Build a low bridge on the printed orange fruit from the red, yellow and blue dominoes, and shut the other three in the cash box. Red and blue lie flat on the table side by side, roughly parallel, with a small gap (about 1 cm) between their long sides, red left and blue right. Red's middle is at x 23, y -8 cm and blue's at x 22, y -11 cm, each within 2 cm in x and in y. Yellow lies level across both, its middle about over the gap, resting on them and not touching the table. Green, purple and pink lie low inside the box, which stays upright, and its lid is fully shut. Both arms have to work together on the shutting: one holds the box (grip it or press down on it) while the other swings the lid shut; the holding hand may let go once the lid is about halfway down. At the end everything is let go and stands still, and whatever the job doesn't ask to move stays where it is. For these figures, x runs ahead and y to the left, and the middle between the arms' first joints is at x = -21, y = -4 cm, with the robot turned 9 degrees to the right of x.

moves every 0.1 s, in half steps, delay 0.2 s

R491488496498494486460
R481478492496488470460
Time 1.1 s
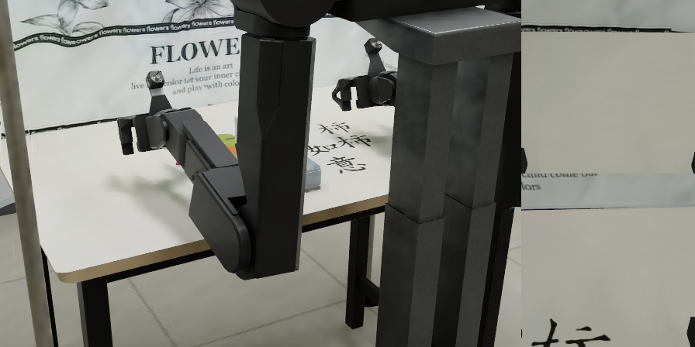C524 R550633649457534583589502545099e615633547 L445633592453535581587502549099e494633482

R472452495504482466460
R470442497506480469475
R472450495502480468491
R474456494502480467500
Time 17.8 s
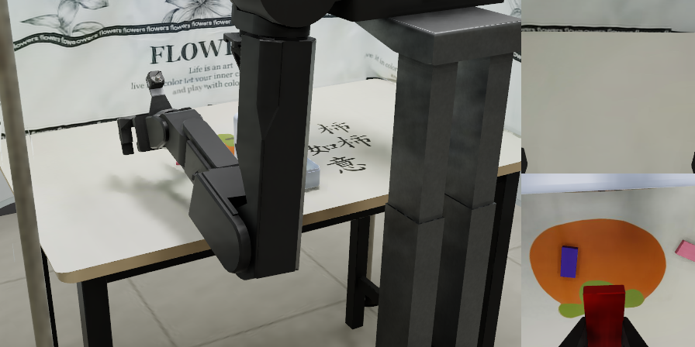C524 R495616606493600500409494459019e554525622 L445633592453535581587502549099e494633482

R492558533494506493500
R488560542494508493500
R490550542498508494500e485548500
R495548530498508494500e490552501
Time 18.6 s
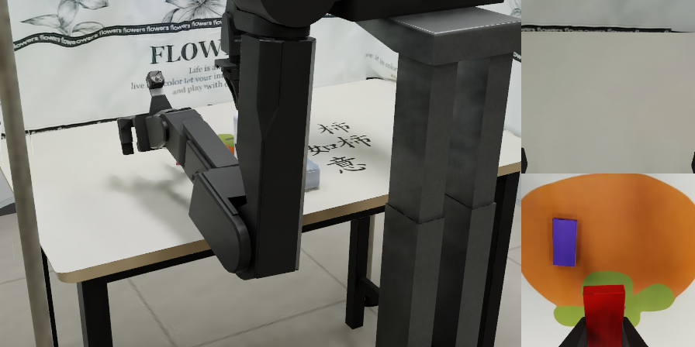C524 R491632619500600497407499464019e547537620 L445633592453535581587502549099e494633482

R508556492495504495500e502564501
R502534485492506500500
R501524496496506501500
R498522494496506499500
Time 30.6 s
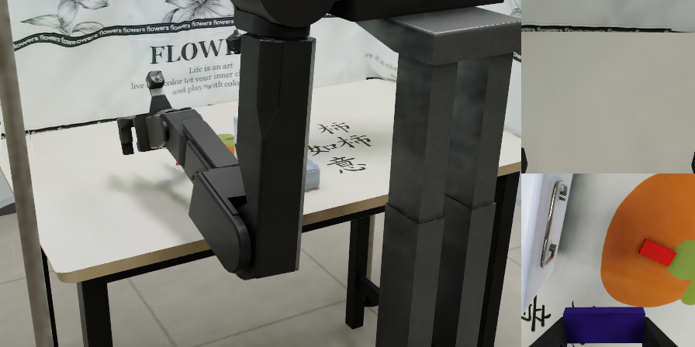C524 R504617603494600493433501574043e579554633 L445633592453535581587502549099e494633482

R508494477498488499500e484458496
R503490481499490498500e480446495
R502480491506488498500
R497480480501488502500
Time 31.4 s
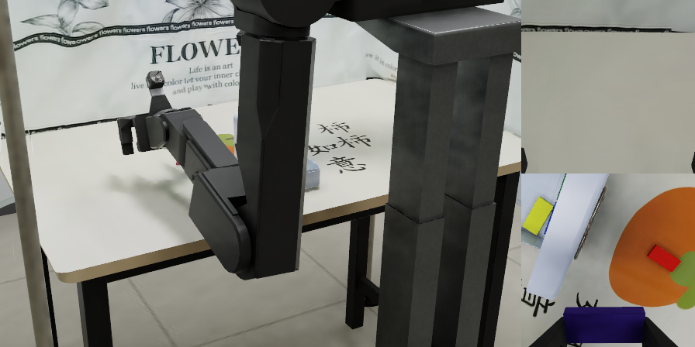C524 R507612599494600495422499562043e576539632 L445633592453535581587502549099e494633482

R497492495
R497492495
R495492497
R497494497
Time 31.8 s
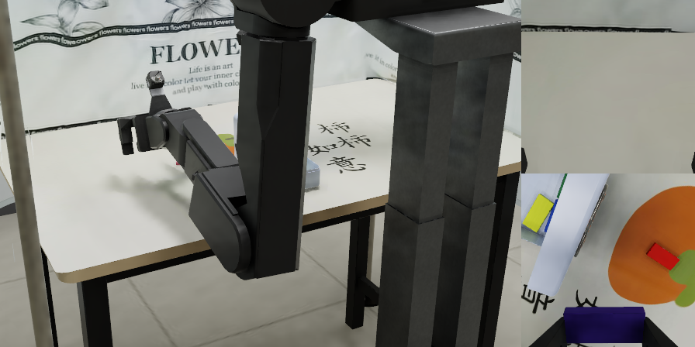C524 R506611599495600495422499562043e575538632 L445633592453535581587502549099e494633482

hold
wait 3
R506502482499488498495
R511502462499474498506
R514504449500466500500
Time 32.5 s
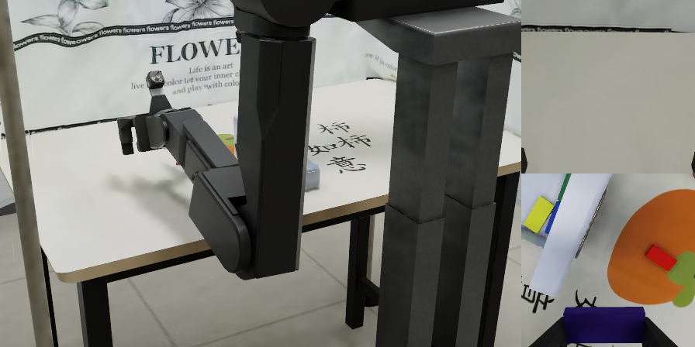C524 R506611599495600496421498561043e575537632 L445633592453535581587502549099e494633482

R515504446501464502500
R516506450502468499500e475492492
R513508453502468499500e471494491
R511508456502464499500
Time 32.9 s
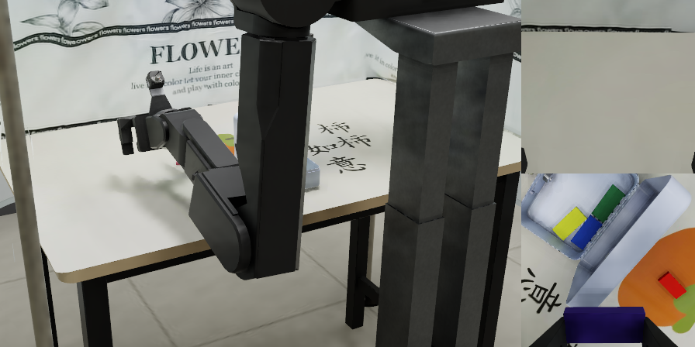C524 R509611588497600493409500541043e571537631 L445633592453535581587502549099e494633482

R509508454500466500500
R507510455500464500500
R506512453498462501500
R501516456498464501500
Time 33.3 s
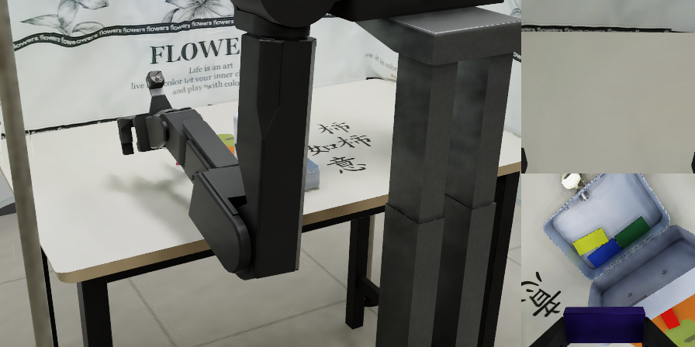C524 R511612580499600493402500521043e566536629 L445633592453535581587502549099e494633482

R497518457496464501500
R491518459496464501500
R487516464496466501500
R479532468495468503500
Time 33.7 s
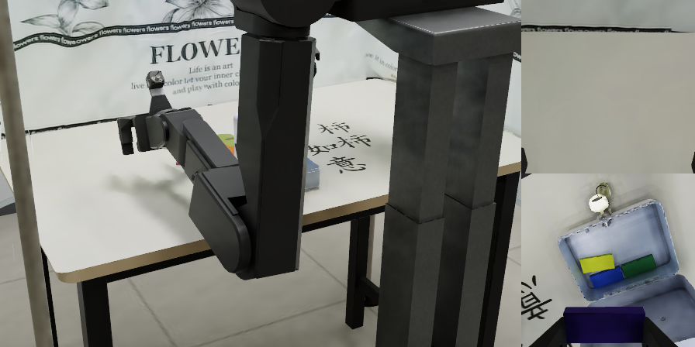C524 R513614571503600493401502488043e557539626 L445633592453535581587502549099e494633482

R475550476495470503500
R481568482494480500500
R479572491494490502500
R481574497494494502500
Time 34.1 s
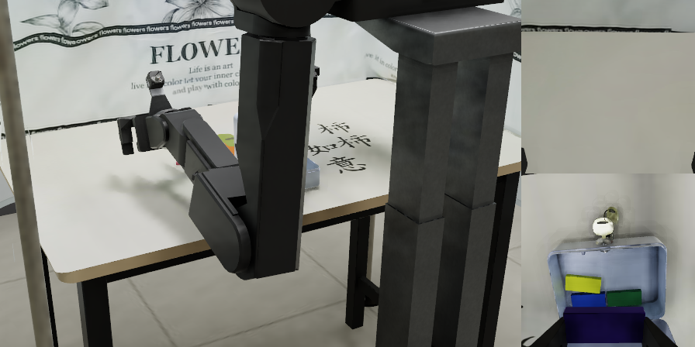C524 R512622565504600493408501462043e551549622 L445633592453535581587502549099e494633482

R486546495
R487546497496504499500e499540490
R484550508e501534489
R490556509500502500500
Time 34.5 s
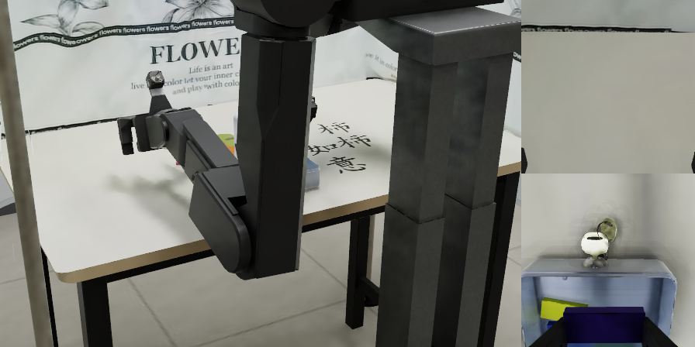C524 R511633564505599491411501455043e551564620 L445633592453535581587502549099e494633482

R498554501
R495534497496506499500e499512496
R492526510498506501500e492484500
R496522526508500500500
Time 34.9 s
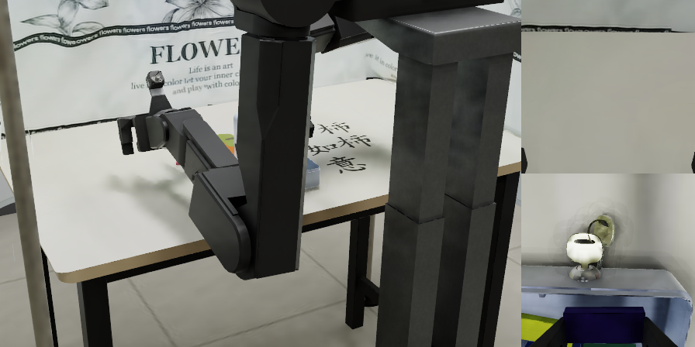C524 R509643564504599489411499454043e552572618 L445633592453535581587502549099e494633482

R497522511
R498524507
R497524505e485482498
R498526501e482476496
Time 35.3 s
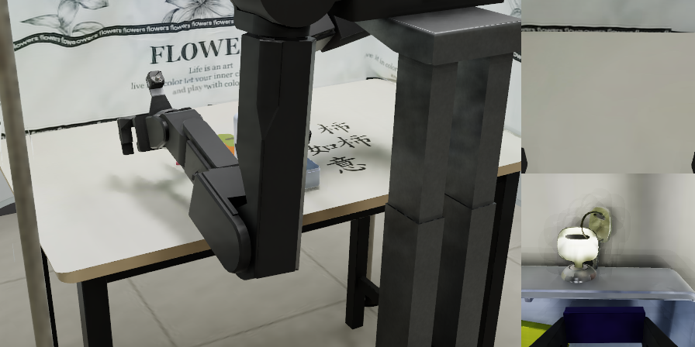C524 R508646566504600491411499454043e551570618 L445633592453535581587502549099e494633482

R497520521508498500500
R494514516
R498512509
R496510509e496494499
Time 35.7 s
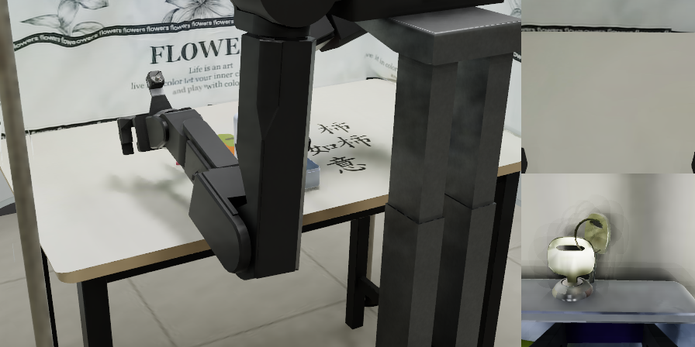C524 R508649566505599490411499454043e548568617 L445633592453535581587502549099e494633482

R498508509e496492499
R497506513
R494502510
R496504507
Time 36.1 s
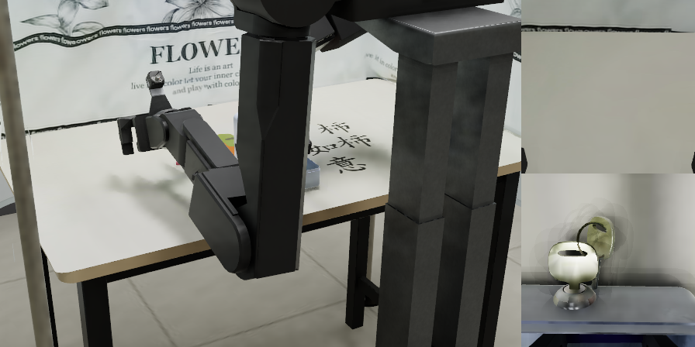C524 R508650566505599490411500454043e548567617 L445633592453535581587502549099e494633482

R495504505
R497502503
hold
hold
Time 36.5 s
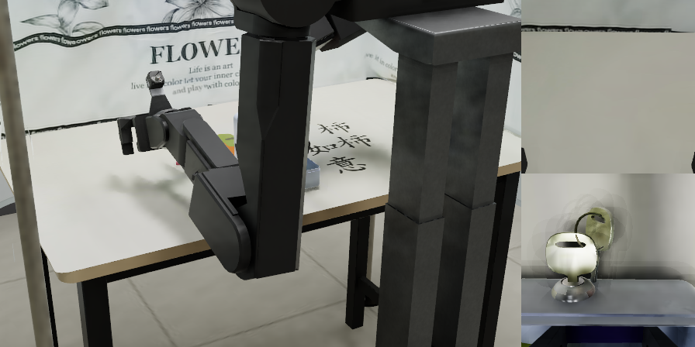C524 R508650566505599490411500455043e548567617 L445633592453535581587502549099e494633482

R498502501500500500514
R498502501500500500511
R501502502500500500506
R505502503
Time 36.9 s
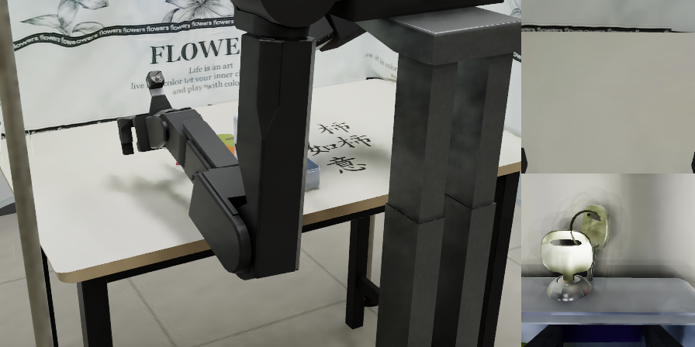C524 R507650566504599491411499455051e548567617 L445633592453535581587502549099e494633482

R503500503
R503500503
R503486503
R505474503
R505462503507502504500
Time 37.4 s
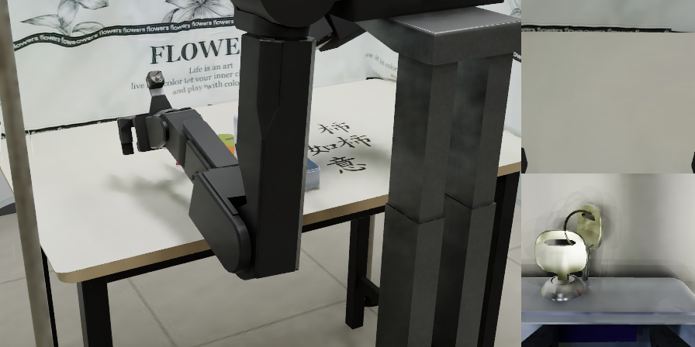C524 R507650566504600491411499455054e547566617 L445633592453535581587502549099e494633482

R506460507517504510500
R514478505521502511500e492468502
R523498508525500510500e491484498
R525496516524498506500
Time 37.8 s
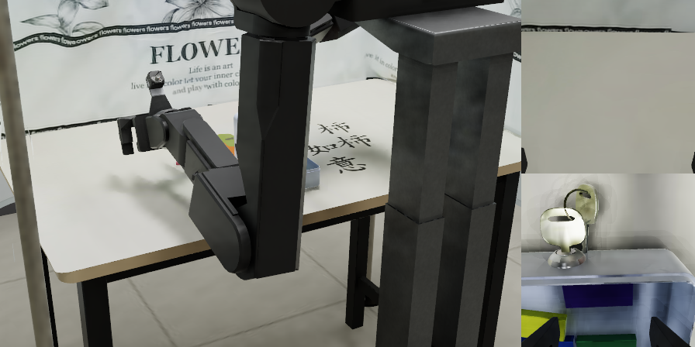C524 R506645568500600499409499458054e547563618 L445633592453535581587502549099e494633482

R522486515520498507500
R512478524519500508500
R516478523514500505500e518494514
R514486521511500503500e522506513
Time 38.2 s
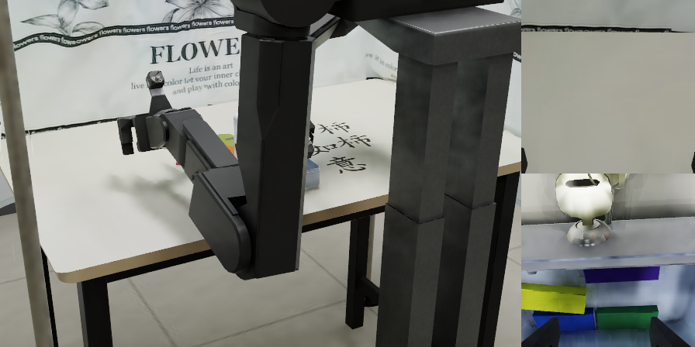C524 R508644574491597521408500461054e546559618 L445633592453535581587502549099e494633482

R514494513505502503500
R515502509503504503500
R516508504502502501500
R516510500
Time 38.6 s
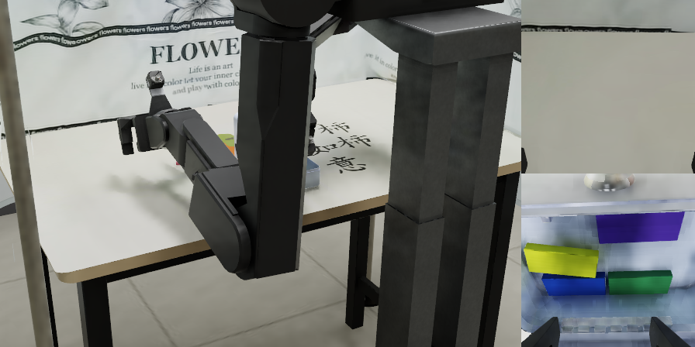C524 R508641579487594531408501460054e547558619 L445633592453535581587502549099e494633482

R515514500500502500500
R511518503
R515522502500502500500
R516522504502502499500
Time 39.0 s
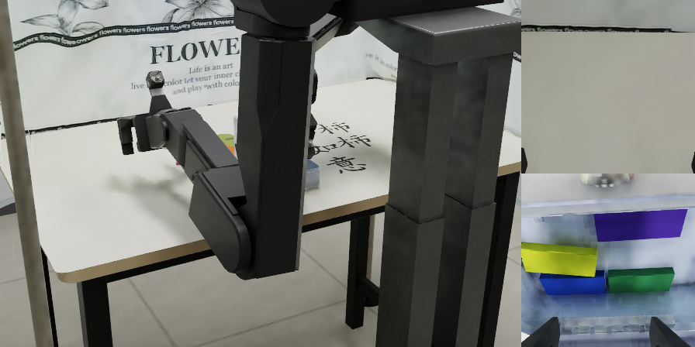C524 R507642579485593534408499461054e547559619 L445633592453535581587502549099e494633482

R516514504
R513508503
R511506503
R511506503
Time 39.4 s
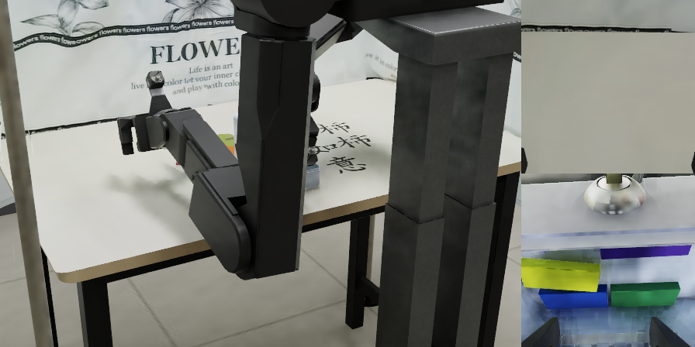C524 R508644579484592535408499460054e547561618 L445633592453535581587502549099e494633482

R511506503
R511506503
R511506503
R506504500
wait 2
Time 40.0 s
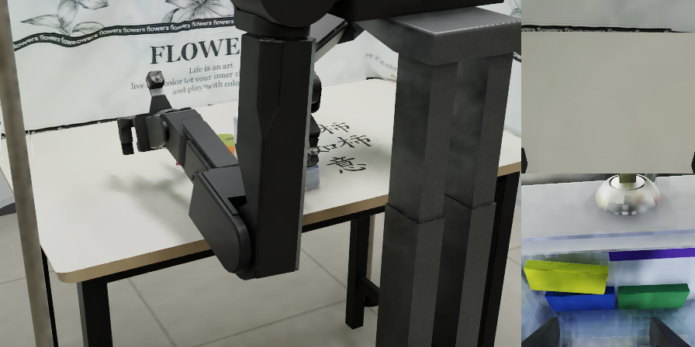C524 R509645580485592535408500462054e548562619 L445633592453535581587502549099e494633482

hold
R505502505500498500495
R509508510500494500495
R514512515499494498491
R520510511498494499491
R517506510498492501491e530522513
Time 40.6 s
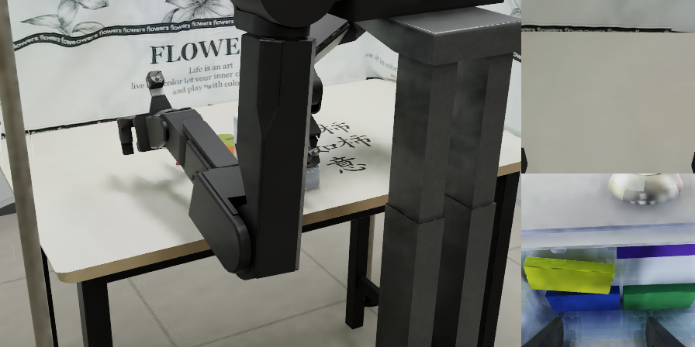C524 R510646582484592535408499460048e550563620 L445633592453535581587502549099e494633482

R517504510499494498491e532522512
R506506498496500501491
R497506495499498502491
R497504495498500501491
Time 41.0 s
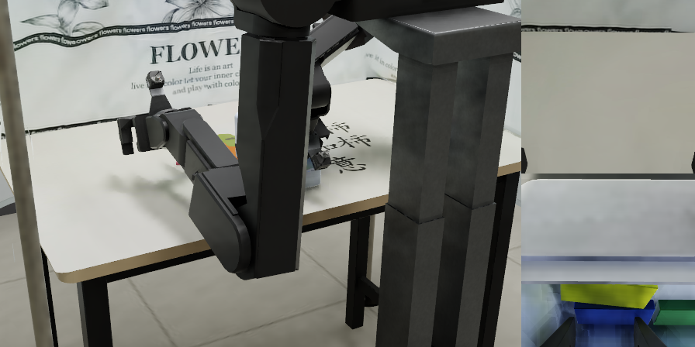C524 R513648584484592535410501456033e555566622 L445633592453535581587502549099e494633482

R498504494498502501491
R500502492496500499493
R499502490
R497502488495500497500e503514497
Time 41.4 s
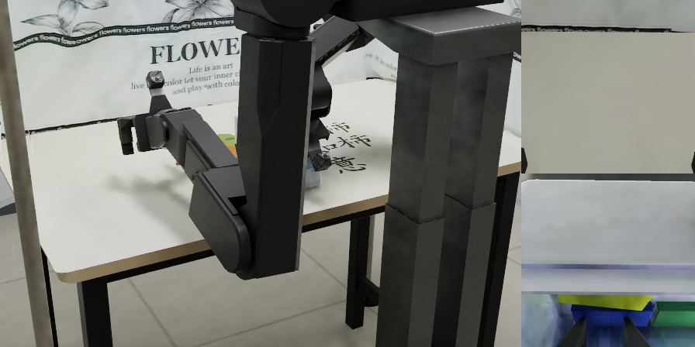C524 R513649584482592535411500455020e555567622 L445633592453535581587502549099e494633482

R496502485493498498500e501514498
R491504482491498498500
R492500486493496496500
R491498482493496496500
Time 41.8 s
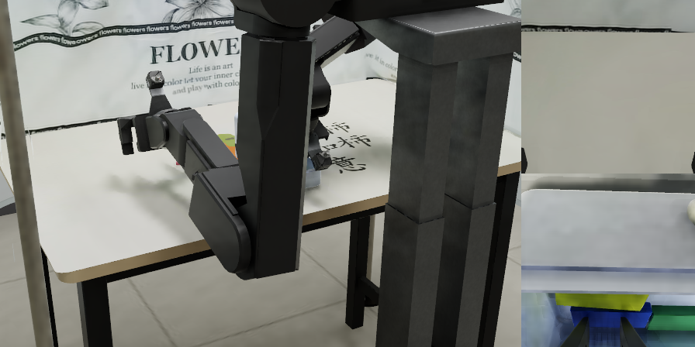C524 R513649583483593532412500453018e555568621 L445633592453535581587502549099e494633482

R491496482493494496500
R489494480493494496500
R484492479493494498500
R484490479493492498500
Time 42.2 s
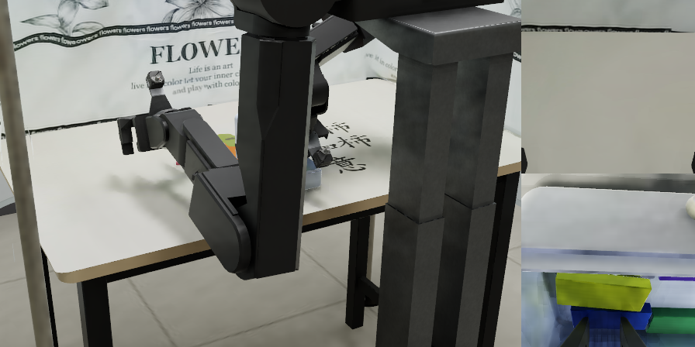C524 R513649581486595527412501452018e555568621 L445633592453535581587502549099e494633482

R481490482494492500500e475478492
R481490482494494500500e473476493
R482488486498492499500
R482492488498492499500
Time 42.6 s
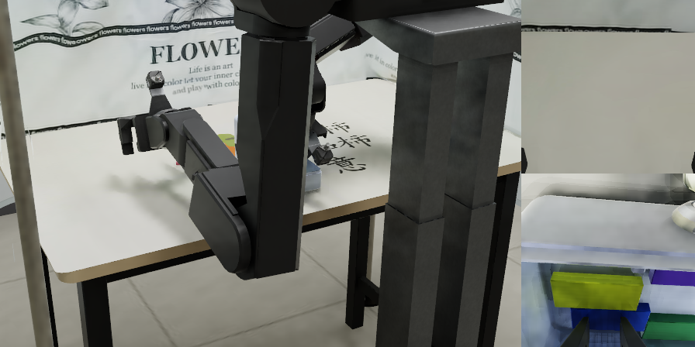C524 R513649578488597521414500449018e554567621 L445633592453535581587502549099e494633482

R478496495498492501500
R478496493496494499500
R479492491496494499500e475478490
R479488491e475476492
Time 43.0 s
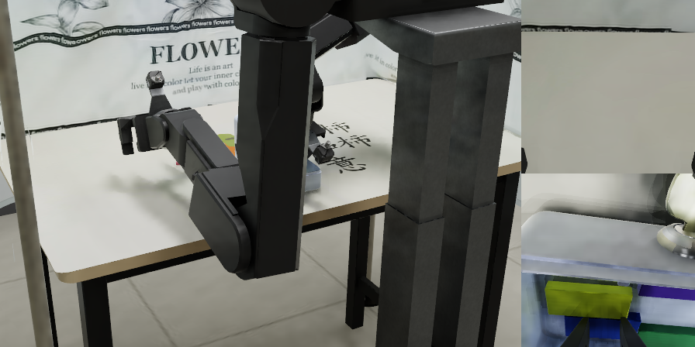C524 R513649575490598516417501445018e552565620 L445633592453535581587502549099e494633482

R486488495
R490480501
R490470503
R488474501
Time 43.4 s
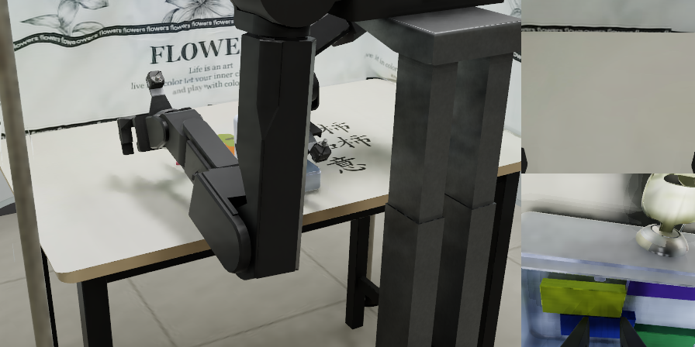C524 R511648574490599513417499444018e550564620 L445633592453535581587502549099e494633482

R487486499
R490492494
R488496495
R500500500500500500500
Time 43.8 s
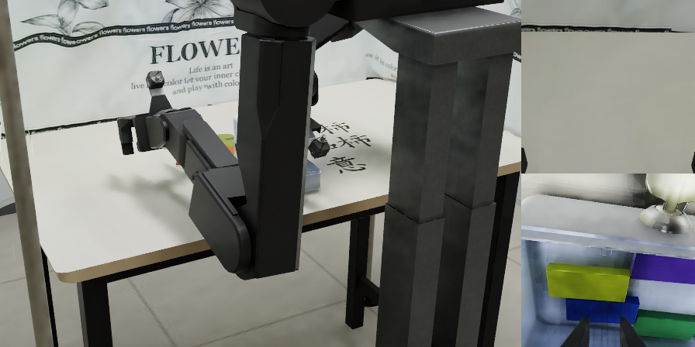C524 R511647575491599514417500445018e550562620 L445633592453535581587502549099e494633482

R500500500
hold
R499498496
R499498496
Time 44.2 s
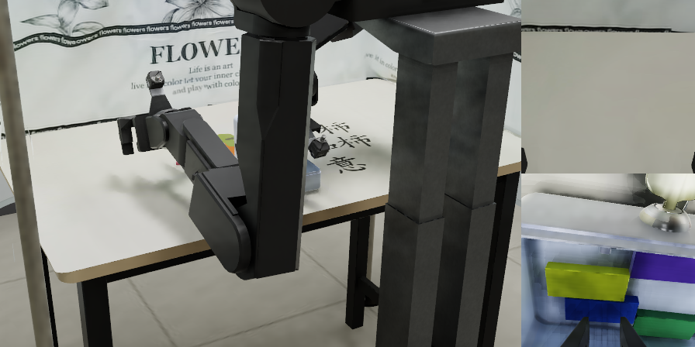C524 R511647575490598514417500444018e550562620 L445633592453535581587502549099e494633482

R499498496
R497498497
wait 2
R499498498508498498540
R499498496516496498540
R494502493510494499529
R493504496502496499509
R494508508
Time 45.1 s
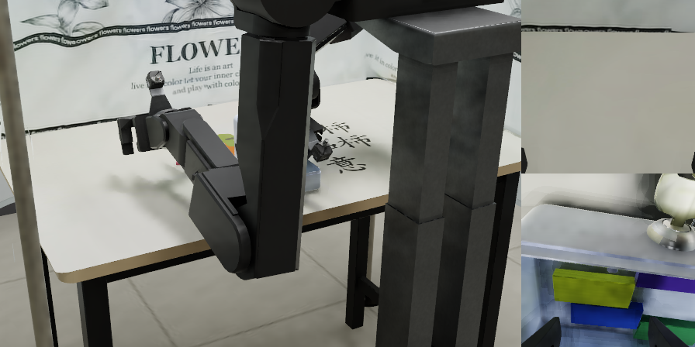C524 R512647574492598519418504443055e548562618 L445633592453535581587502549099e494633482

R492510510
R496514507
R497516503
R499512502
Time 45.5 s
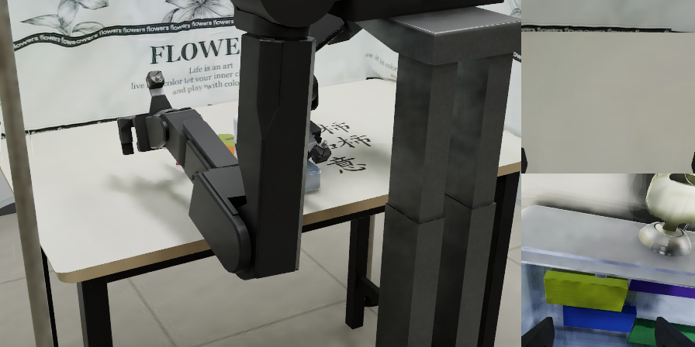C524 R511648574491598519418504443060e547562618 L445633592453535581587502549099e494633482

R497506505
R497504505
R497504505
R497504505
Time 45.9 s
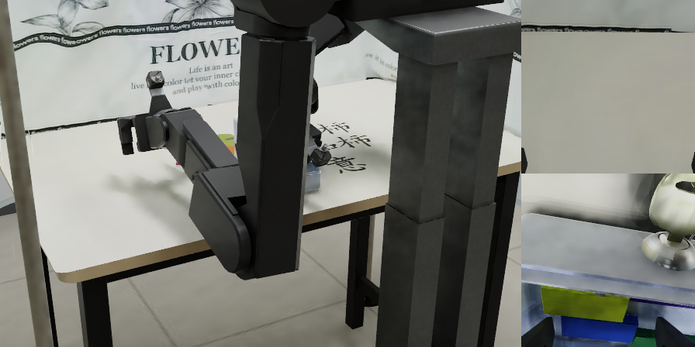C524 R511649574492598519418504443060e547564617 L445633592453535581587502549099e494633482

R497504505
hold
hold
hold
hold
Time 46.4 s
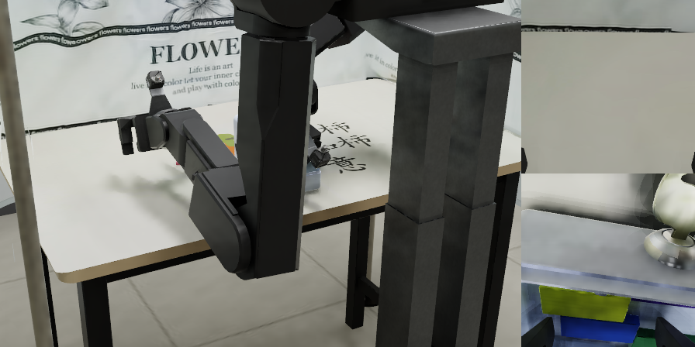C524 R511650574491598520418504443060e547564617 L445633592453535581587502549099e494633482

R499500498500500500495
R499500498500500500495
R499500498500500500491
R499500498500500500491
R499500498500500500491
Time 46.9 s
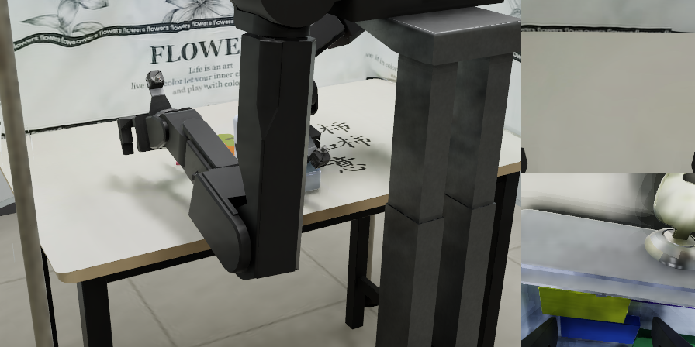C524 R511650574491598520418504443054e547564617 L445633592453535581587502549099e494633482

R499500498500500500493
R499500498500500500495
hold
hold
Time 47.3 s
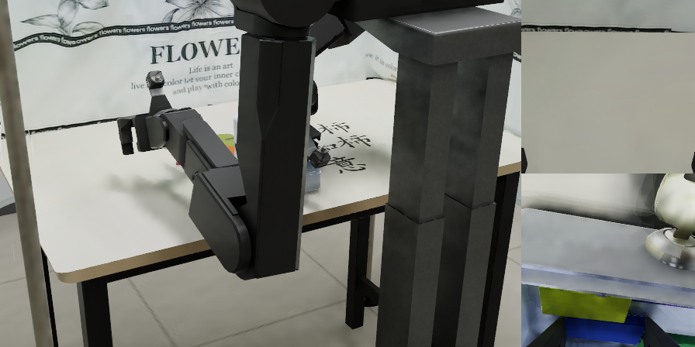C524 R511650575491598520418504443045e547564617 L445633592453535581587502549099e494633482

R499500498500500500506
hold
R500488500
R500478500
R497442495501510502500
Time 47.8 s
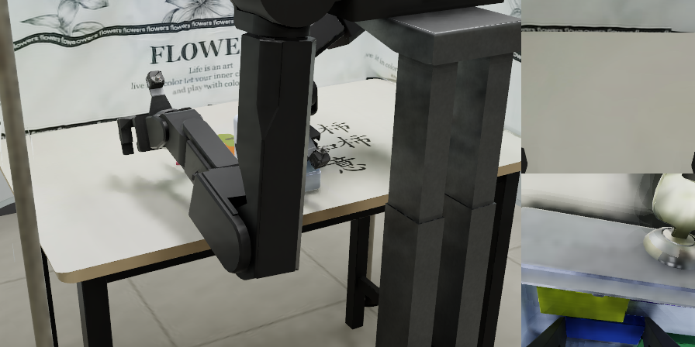C524 R511650574491598520418505443045e546563617 L445633592453535581587502549099e494633482

R495408489499520504500
R482384488499522511500
R492376484494526510500
R496384491495526512500e521410517
